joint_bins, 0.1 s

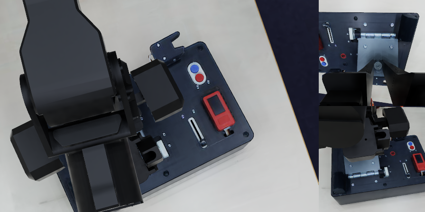R joints -1 93 75 -74 0 -12, 277 -6 128, -3 1 -100, 18 -98 -1, 12. Camera 405 27 764, -21 6 -98, 28 96 0

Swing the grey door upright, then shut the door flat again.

128 127 126 129 128 128 22
